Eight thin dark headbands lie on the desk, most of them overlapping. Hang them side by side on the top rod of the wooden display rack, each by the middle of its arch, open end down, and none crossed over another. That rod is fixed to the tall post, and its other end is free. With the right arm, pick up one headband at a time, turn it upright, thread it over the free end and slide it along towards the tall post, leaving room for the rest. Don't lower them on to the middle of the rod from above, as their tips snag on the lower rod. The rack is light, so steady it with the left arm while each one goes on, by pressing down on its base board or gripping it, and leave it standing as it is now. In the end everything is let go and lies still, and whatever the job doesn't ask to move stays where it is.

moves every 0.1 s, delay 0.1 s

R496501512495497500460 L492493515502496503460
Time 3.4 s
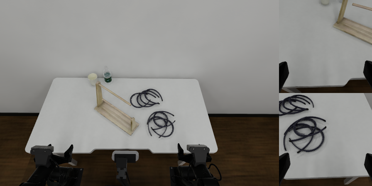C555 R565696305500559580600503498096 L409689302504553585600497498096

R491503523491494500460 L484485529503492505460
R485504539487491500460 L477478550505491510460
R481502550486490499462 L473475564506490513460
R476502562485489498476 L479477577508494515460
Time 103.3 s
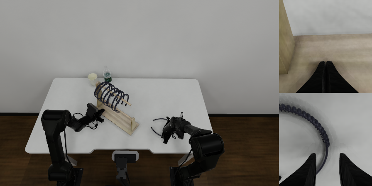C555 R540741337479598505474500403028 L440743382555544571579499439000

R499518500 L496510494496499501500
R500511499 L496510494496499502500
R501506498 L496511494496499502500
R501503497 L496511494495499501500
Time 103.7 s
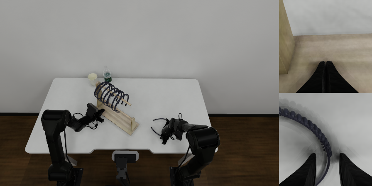C555 R540746337478597506473500404028 L440743382555544571579499439000

R501503497 L496510494496499501500
R501503496 L496510494496499502500
R501503496 L496511494496499502500
R501502497 L496511494495499501500
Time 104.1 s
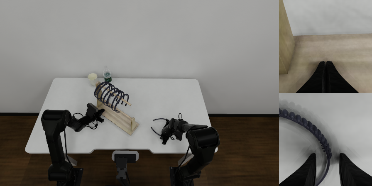C555 R540746337478597506473501404028 L440743382555544571579499439000

L496511494495499501500
L496511494496499502500
R500501499500500500472 L496511494496499502500
R500501500500501500473 L496511494496499502500
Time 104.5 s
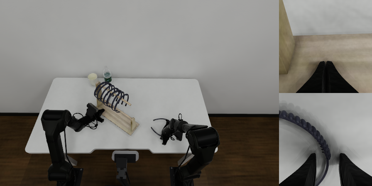C555 R540747337479597507474501403021 L440743382555544571579499439000

R500501500500500500487 L496511494496499501500
L496510494496499501500
L496510494495499502500
L496511494495499501500
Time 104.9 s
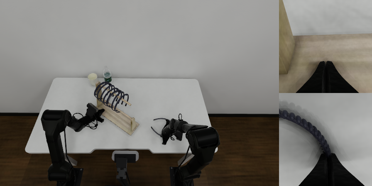C555 R540747338479597508474502404003 L440743382555544571579499439000

R499493498 L496511494496499501500
R499485499 L496511494496499502500
R499473502502497499499 L496511494496499502500
R499464506506493498499 L496511494496499501500
R498460513514486496499 L496511494495499501500
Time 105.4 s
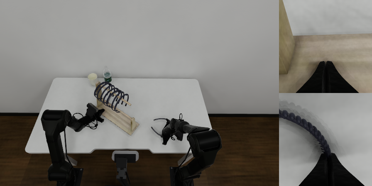C555 R540743337479598507475501403003 L440743382555544571579499439000

R497461517519481494499 L496511494495499502500
R495461521524475493499 L496511494496499502500
R493460524528472491499 L496511494496499502500
R490457526532468490499 L496511494496499502500
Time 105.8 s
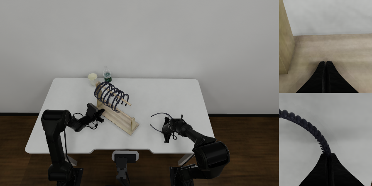C555 R539732339482596520496520402003 L440743382555544571579499439000

R489455529535467489499 L496510494496499501500
R488455528537466487499 L496510494496499501500
R487455527537466486499 L496510494495499501500
R485455526537466485499 L496511494495499501500
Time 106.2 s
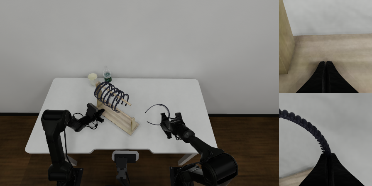C555 R535720347480586546533550420003 L440743382555544571579499439000

R483455526538466484499 L496511494496499502500
R480455524538466484499 L496510494496499502500
R477454523538466484499 L496510494496499502500
R474452520538466483499 L496511494495499501500
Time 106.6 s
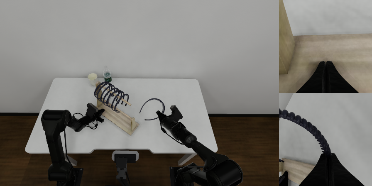C555 R530709354472569567566565461003 L440743382555544571579499439000

R472450518539466483499 L496510494496499501500
R470450515538466483499 L496511494496499502500
R469451512537465483499 L496511494496499502500
R466455509536465482499 L496511494495499501500
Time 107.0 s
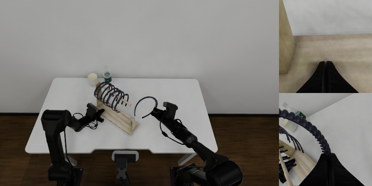C555 R522697358455547576582556514003 L440743382555544571579499439000

R464458506535466482499 L496511494495499501500
R464464503532468483499 L496510494496499502500
R466469501529470484499 L496510494496499502500
R467477502525473486499 L496511494496499502500
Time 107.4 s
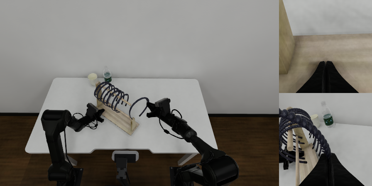C555 R512688360435532569576528559003 L440743382555544571579499439000

R467482502523476487499 L496511494495499501500
R469488506518482491499 L496511494495499501500
R470491510513487495499 L496510494496499502500
R478491507508492498499 L496511494496499502500
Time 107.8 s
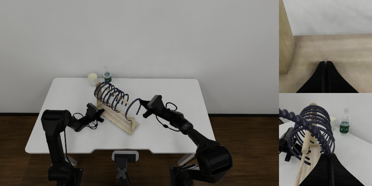C555 R503687362424530558561504579003 L440743382555544571579499439000

R487489504506496500499 L496511494496499502500
R494487502504498501499 L496511494495499501500
R496487502504499502499 L496510494495499501500
R496487502503499502499 L496510494496499502500
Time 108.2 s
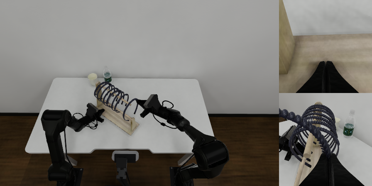C555 R500688363422530555558500582003 L440743382555544571579499439000

R496488501503499502499 L496511494496499502500
R497490501502499502499 L496510494496499502500
R498493500 L496510494495499501500
R499495500 L496511494495499501500
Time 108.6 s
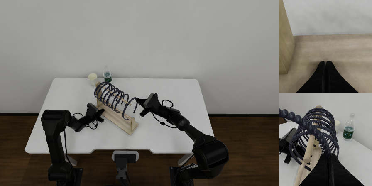C555 R499686363422528555557499582003 L440743382555544571579499439000

R500498499 L496511494496499502500
L496510494496499502500
L496510494496499502500
R497507503 L496511494495499501500
R495514507499501501499 L496511494495499501500
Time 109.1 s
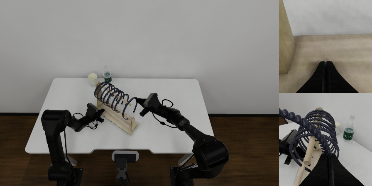C555 R498685363421527555557499582003 L440743382555544571579499439000

R492522510498502502499 L496510494496499502500
R491528512497502502499 L496510494496499502500
R491530513498502502499 L496510494496499502500
R492531513499501502499 L496510494495499501500
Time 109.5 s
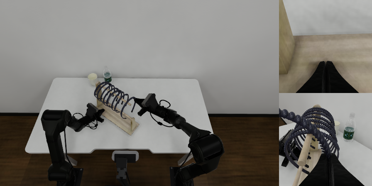C555 R496691367421526556558502581003 L440743382555544571579499439000

R492530516501501501499 L496511494495499501500
R491528519 L496511494496499502500
R490521520503501498499 L496510494496499502500
R489514521503501497499 L496510494496499502500
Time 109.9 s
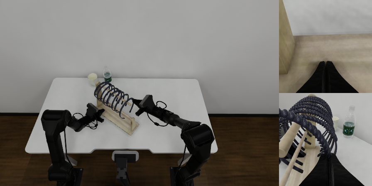C555 R493700372422525557559502581003 L440743382555544571579499439000

R491511516502500497499 L496511494495499501500
R494511513501500497499 L496511494495499501500
R498511508500501497499 L496510494496499502500
R500508504499501497499 L496510494496499502500
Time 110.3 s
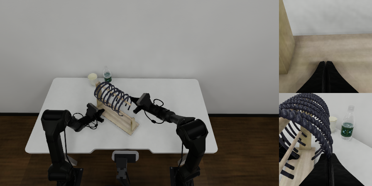C555 R490703377422525557559499581003 L440743382555544571579499439000

R501506502 L496511494496499502500
R501505502 L496511494495499501500
R501504501 L496510494495499501500
R501504501 L496510494496499502500
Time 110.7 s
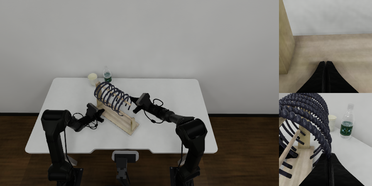C555 R490704377422526558559499580003 L440743382555544571579499439000

R501504500 L496511494496499502500
R500503500 L496510494496499502500
R500502500 L496510494495499501500
L496511494495499501500
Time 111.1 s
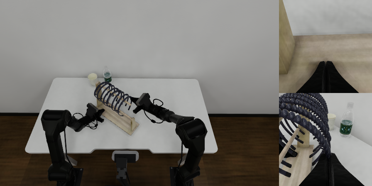C555 R490705378423527558560499580003 L440743382555544571579499439000

L496511494496499502500
L496510494496499502500
L496510494496499502500
R500500500500500500527 L496510494496499501500
R500500500500500500527 L496510494495499501500
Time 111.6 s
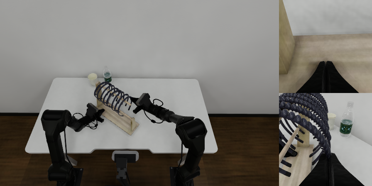C555 R490705378423527558560499580007 L440743382555544571579499439000

R500500500500500500517 L496510494495499502500
L496510494496499502500
R505499497 L496511494496499502500
R510498494 L496511494496499502500
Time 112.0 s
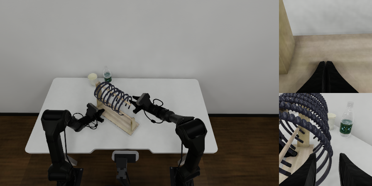C555 R490705378423527558560499580028 L440743382555544571579499439000

R519496490 L496499494495499501500
R527493488 L496488494495499501500
R535488488 L492475489496499501500
R540484488 L491463484
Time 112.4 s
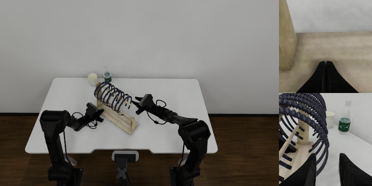C555 R496704375423528558560498580028 L438743381552550569580498441000

R545481489501499500533 L488451478502501498540
R547480489500498500533 L486446474503502498540
R543481490500498500518 L486453473503502498540
R539483490 L489462475503502497528
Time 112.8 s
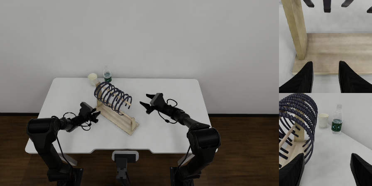C555 R510697374423527558560497580059 L431731374551552569581498442038

R524490491 L496474484503502497515
R511495493 L502483492503502497505
R503498495 L505487497503502497500
R501499496 L506488498503502497500
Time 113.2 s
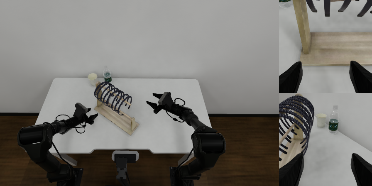C555 R518694373423527558559497580060 L428726369551552569581498442059

R500498496 L506488499504502497500
R500498496 L506488499504502498500
R501499496 L506489499503502498500
R501500497 L504492500503501498500
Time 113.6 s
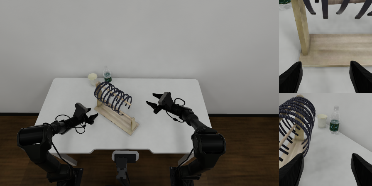C555 R518694372422527557559497581060 L429725369552551569581498441059

L503496500
L502498500
hold
hold
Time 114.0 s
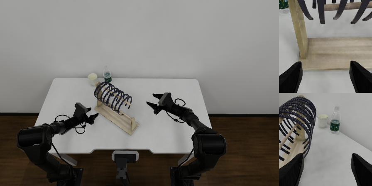C555 R518694371422527557559498581060 L430723368553549569580498440059

hold
hold
hold
hold
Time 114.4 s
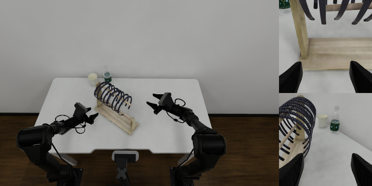C555 R518694371422527557559498581060 L429723369553549570581497441059

hold
hold
hold
hold
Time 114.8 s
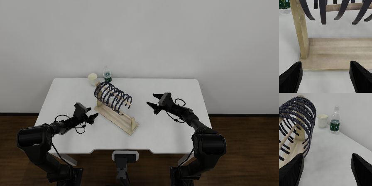C555 R518694371422527557559498581060 L429723369553549570581498441059

hold
hold
hold
hold
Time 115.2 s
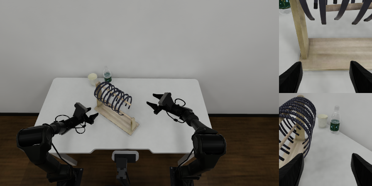C555 R518694371422527557559498581060 L429723369553549570581498441059

hold
hold
hold
hold
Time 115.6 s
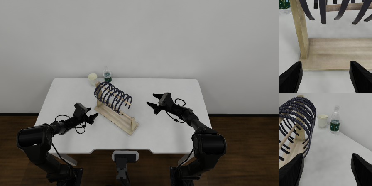C555 R518694371422527557559498581060 L429723369553549570581498441059

done
